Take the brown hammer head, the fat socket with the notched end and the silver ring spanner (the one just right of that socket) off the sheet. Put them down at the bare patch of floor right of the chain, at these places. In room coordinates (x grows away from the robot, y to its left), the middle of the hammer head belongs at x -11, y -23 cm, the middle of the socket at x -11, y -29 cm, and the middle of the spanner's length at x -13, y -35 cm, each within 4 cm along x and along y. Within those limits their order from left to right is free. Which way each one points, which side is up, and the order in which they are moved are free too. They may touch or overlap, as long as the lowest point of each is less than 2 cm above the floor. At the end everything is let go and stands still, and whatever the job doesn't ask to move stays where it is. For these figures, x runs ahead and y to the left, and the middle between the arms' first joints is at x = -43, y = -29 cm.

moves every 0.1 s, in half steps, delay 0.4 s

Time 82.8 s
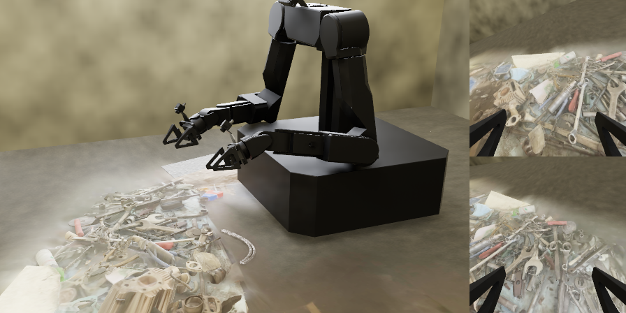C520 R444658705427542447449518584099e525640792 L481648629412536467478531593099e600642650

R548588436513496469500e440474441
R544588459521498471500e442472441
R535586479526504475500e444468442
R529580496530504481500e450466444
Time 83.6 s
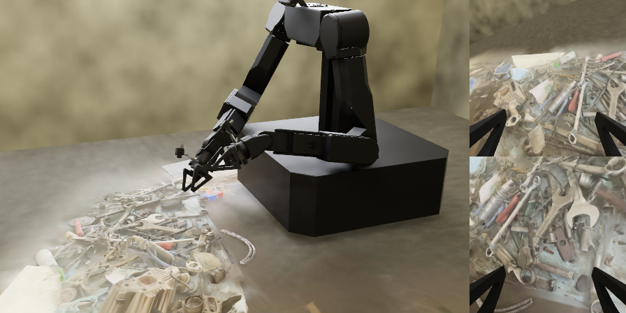C520 R461690677455575452465535587099e499631770 L481648629412536467478531593099e600642650

R487532542530506500500e473470463
R485524537525506501500e479474469
R483516534521506501500e483480475
R487510525514504503500e490484481
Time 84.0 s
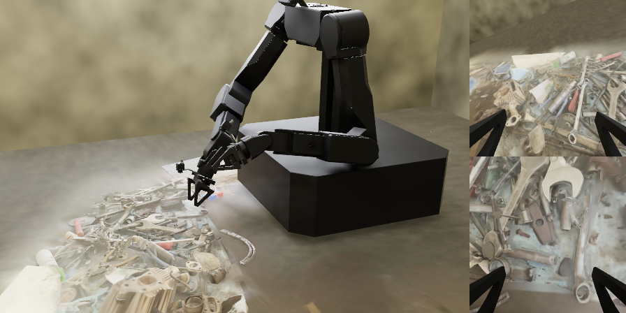C520 R463703685461589475474515595099e490624760 L481648629412536467478531593099e600642650

R491504514508502503500e493492489
R499502504e500498494
hold
R501502496
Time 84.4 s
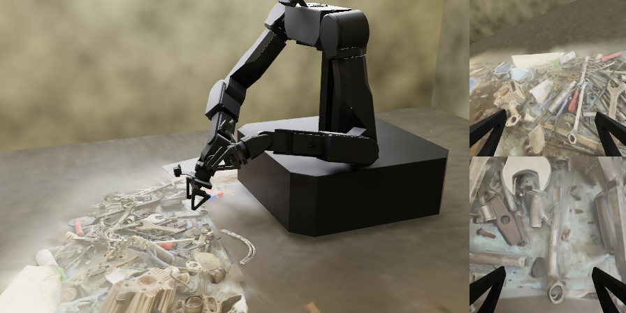C520 R461707692461591490478501598099e487619755 L481648629412536467478531593099e600642650

R501502496
hold
R504500495
R504500495
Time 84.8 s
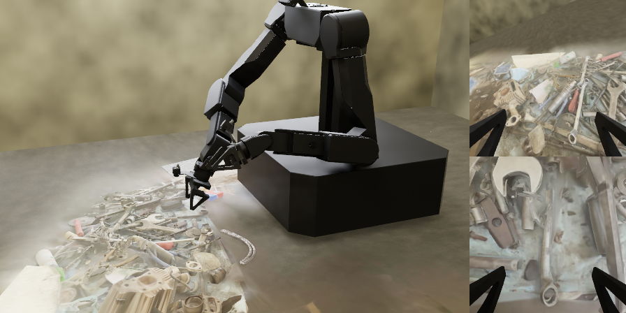C520 R460707693460591492479500598099e486618755 L481648629412536467478531593099e600642650

R503500497
hold
hold
R503506499501500496460
R505512498503502492460
